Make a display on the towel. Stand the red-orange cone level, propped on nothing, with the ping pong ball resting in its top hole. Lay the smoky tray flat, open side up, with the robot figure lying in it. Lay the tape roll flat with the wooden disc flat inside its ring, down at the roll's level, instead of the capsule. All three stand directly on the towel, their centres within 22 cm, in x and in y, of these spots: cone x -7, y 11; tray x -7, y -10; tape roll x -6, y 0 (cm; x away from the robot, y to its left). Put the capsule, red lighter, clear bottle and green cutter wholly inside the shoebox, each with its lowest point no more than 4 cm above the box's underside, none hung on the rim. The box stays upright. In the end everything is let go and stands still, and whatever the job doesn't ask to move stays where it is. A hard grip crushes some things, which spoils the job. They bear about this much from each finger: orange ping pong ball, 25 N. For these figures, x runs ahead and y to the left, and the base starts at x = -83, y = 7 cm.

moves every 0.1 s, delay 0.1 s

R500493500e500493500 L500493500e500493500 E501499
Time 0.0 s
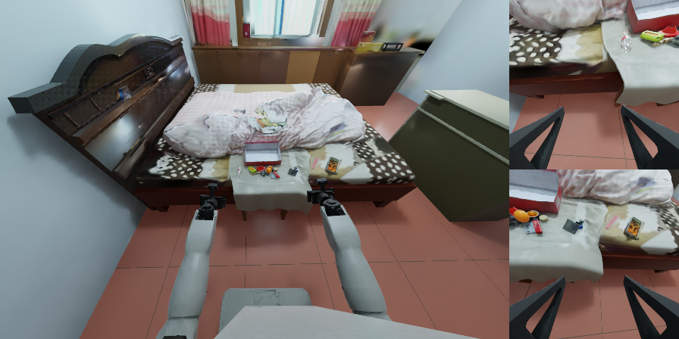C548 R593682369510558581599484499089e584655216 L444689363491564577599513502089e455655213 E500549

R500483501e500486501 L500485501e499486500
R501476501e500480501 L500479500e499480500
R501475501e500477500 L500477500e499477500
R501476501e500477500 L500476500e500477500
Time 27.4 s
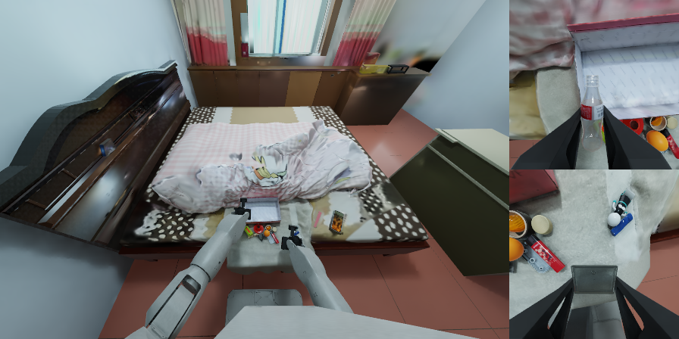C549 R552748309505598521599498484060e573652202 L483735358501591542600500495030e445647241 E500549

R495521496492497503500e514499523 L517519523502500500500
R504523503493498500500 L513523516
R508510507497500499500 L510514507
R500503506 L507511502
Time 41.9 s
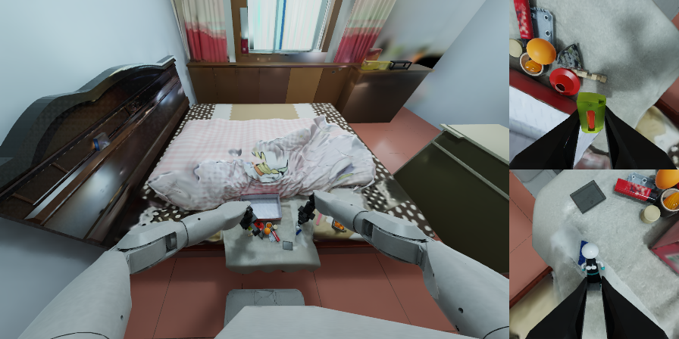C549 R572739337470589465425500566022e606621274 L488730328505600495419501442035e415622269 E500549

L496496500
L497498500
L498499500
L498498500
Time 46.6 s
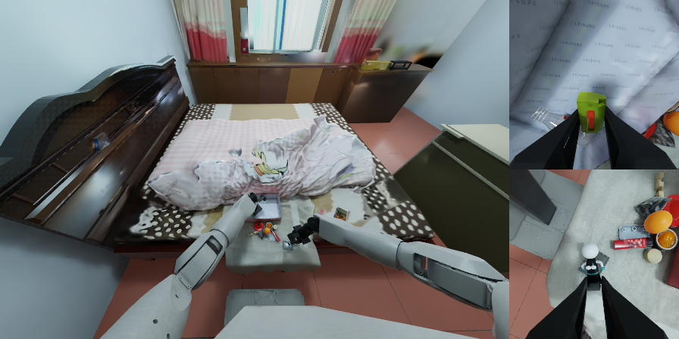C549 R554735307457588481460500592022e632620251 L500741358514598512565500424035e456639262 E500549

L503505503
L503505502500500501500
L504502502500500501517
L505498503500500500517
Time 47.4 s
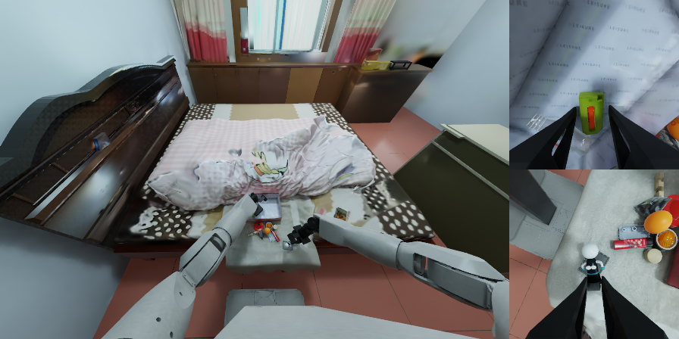C549 R554735307457588481460500592022e632620251 L501743359514598512565500424050e458638263 E500549

L502499500
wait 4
R500508500500504500500 L500492500502500498500
R500517500500507500500 L500486500504500495500
R501522497499508499500 L499475500507499491500
R497520495499506500500 L493472496509498489500
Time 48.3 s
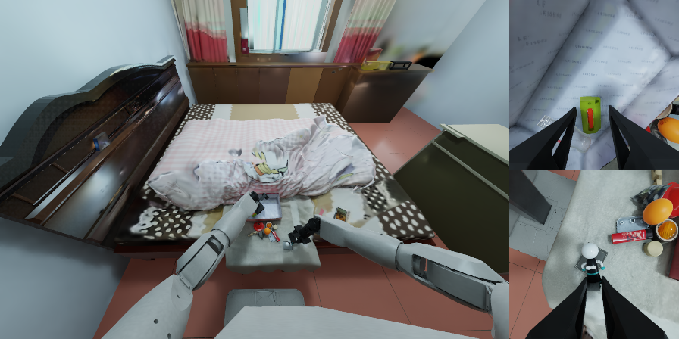C549 R557740308457589486468500595022e631622250 L504735362522596518564500423050e453640258 E500549

R494511496499503501500 L480478485508495491500
R494503498 L472484477505492494500
R496499501 L476492477502493496500
R497498501 L476500475500492499500
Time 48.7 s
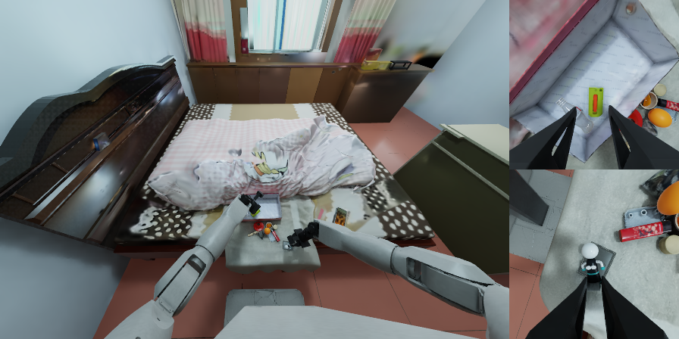C549 R555744306456589486470501595022e629624248 L496727357529591530570500429050e442645245 E500549

R497498501 L473502475499489500500
R497498500 L473500474498488500500
R498499500 L473504470497489500500
R499499500 L469506470497489501500
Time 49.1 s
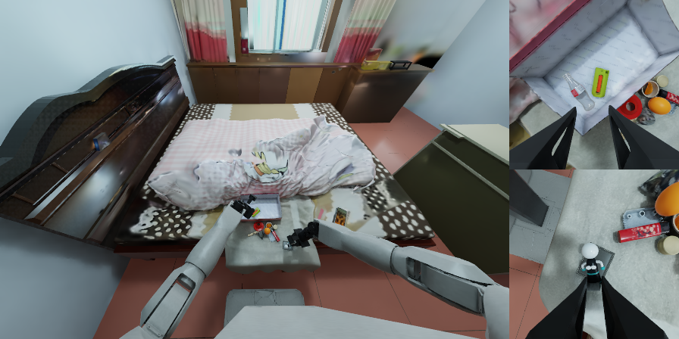C549 R555744306456589486470500595022e629624248 L486726350524591533580500441050e438649232 E500549

L470505472498489501500
L472503472498489500500
L473502471498489500500
L473503472498489500500
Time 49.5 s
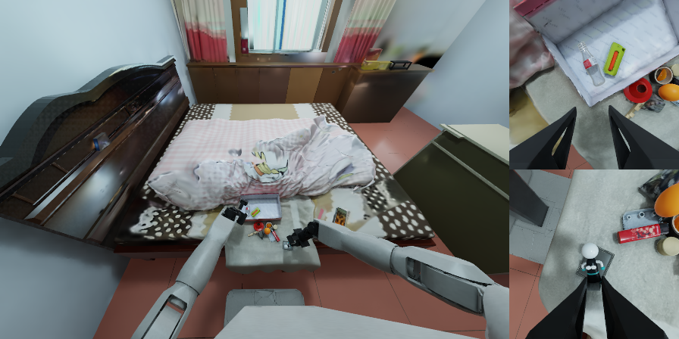C549 R555744306456589486470500595022e629624249 L472727341517592536589501454050e437651220 E500549

L478504474498490500500
L484503477498492499500
L490501482498493499500
L492500486498495499500
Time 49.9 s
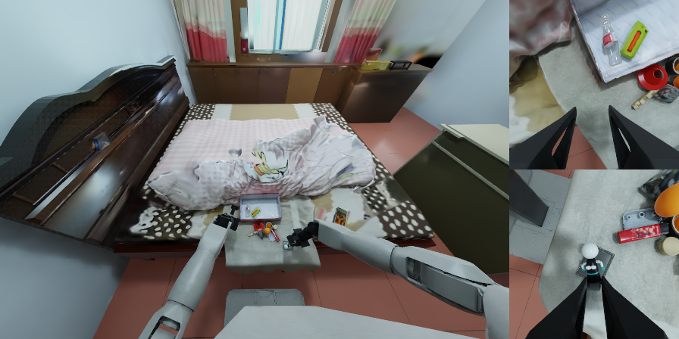C549 R555744306456589486470500595022e629624249 L463728333512593536594501466050e437652210 E500549

L493501489499496500500
L496500492
L496500493499497500500
L496500493499497499500
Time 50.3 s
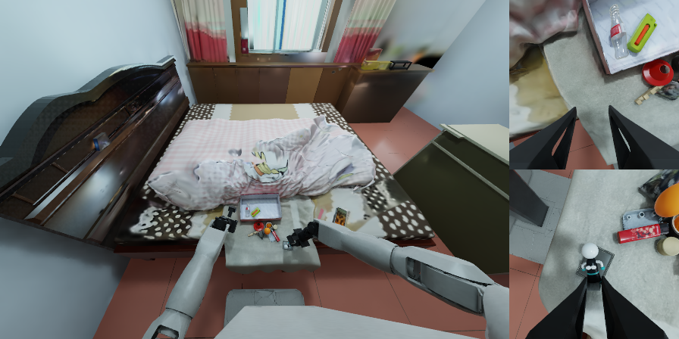C549 R555744306456589486470500595022e629624249 L461728330510593536595501470050e438652207 E500549

L495500494499497499500
L495500493499497500500
L496500492
L495499494499499500500
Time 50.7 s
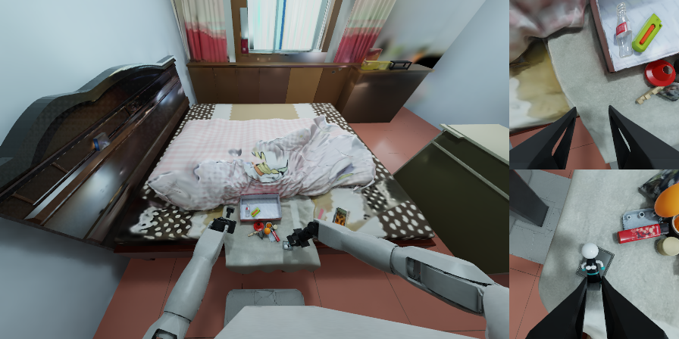C549 R555744306456589486470500595022e629624249 L460727329510593536596500474050e437652205 E500549

L494501496
L497500498e502499498
Le504500498
hold
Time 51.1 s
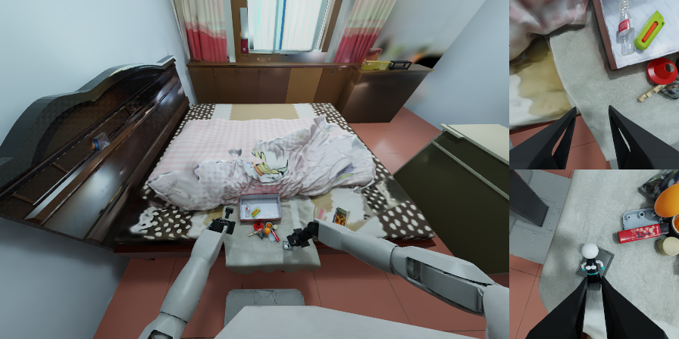C549 R555744306456589486470500595022e629624249 L457728329509593536597501474050e434651205 E500549

hold
Le504500498
Le505500498
hold
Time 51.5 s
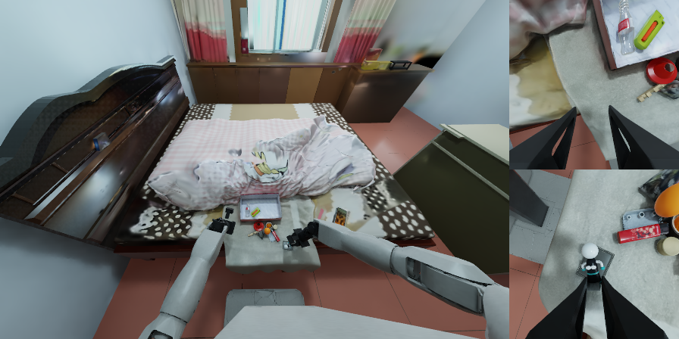C549 R555744306456589486470500595022e629624249 L458728328509593536597500474050e434651205 E500549

R498499503
R497499505
R495499507
R495498505
R497498503
hold
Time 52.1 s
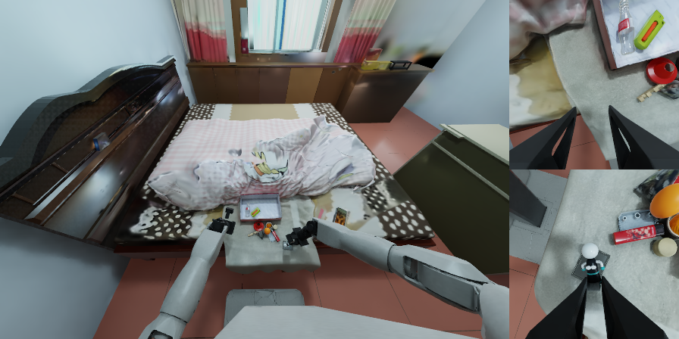C549 R553744307456589486470500595022e628625249 L458728328509593536597500474050e434651205 E500549

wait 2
R500502500
R500505499
R499505498
R498505498
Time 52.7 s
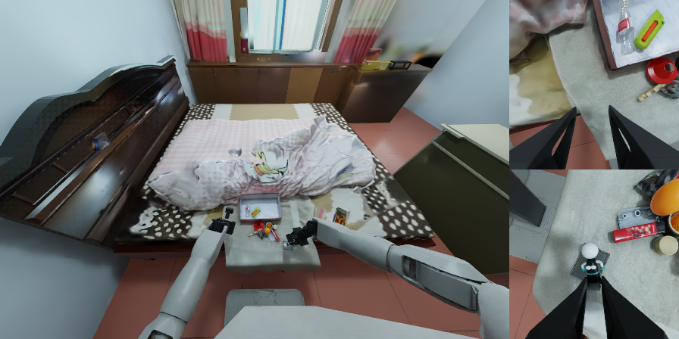C549 R554745308456589486470500596022e627625250 L458728328509593536597500474050e434651205 E500549

R498506498
R499506499
R499503498500500500517
R498501498500500500517
